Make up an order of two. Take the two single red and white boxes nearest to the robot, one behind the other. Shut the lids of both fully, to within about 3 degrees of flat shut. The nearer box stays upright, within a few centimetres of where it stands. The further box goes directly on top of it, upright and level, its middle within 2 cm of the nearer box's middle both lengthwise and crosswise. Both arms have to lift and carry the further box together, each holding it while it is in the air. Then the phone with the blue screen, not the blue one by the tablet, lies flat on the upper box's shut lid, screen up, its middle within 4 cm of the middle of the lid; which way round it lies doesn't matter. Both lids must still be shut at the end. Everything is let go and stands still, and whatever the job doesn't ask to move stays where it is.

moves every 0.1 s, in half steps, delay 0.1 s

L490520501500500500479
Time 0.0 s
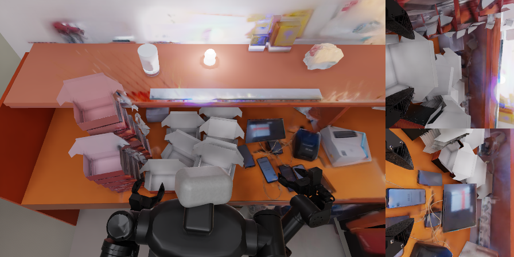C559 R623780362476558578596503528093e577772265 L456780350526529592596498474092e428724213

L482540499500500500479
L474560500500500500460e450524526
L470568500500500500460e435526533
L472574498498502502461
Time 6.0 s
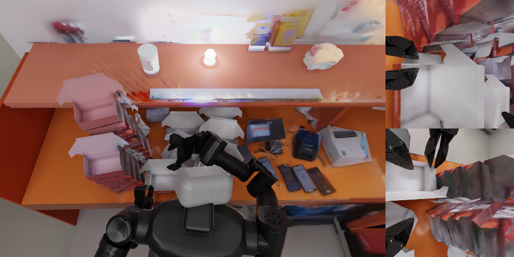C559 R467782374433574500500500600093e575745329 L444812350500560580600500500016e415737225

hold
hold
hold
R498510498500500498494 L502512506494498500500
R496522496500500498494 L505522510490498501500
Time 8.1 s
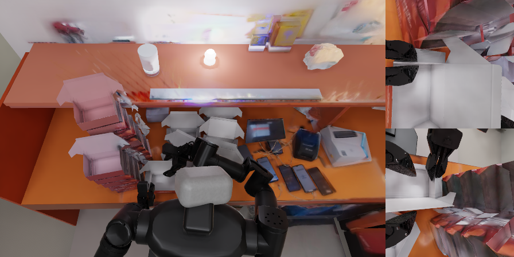C559 R464793367440580500499499600070e572744330 L444822356499564577600500501005e414746233

R501504466 L502504496498500500504
R500502472 L500504496
R500504472 L500504496
R502506472 L500504496
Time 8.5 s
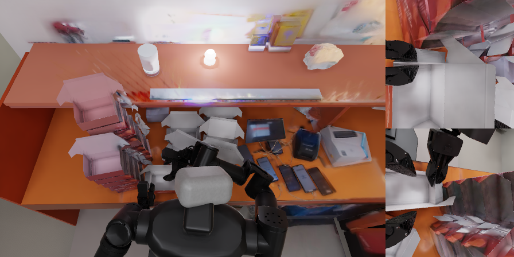C559 R464794361440580500499499600070e573746328 L444822356499564577600500502004e415746233

R501508468e510502495 L500504498
R501508466e510500497 L500504498
R504506472 L500504496
R502510474 L500504496
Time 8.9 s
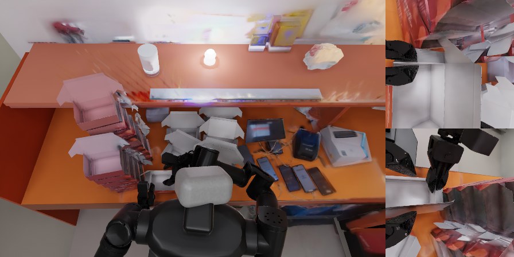C559 R464795356440580500499499600070e575748326 L444822356499564577600500502004e415746233

R502516472 L500504496
R502520470 L500504498
R502520470 L500504498
R502518474 L500504498
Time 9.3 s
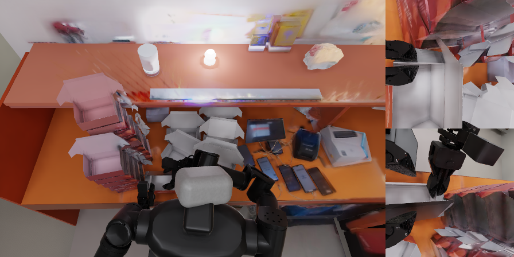C559 R464798351439580500499499600070e575750324 L444822356499564577600500502004e415746233

R502518480e508500497 L500504496500500500515
R503520484e508496501 L500504496500500500515
R505522488 L502500496500502500512
R503524488 L504498498500502500505
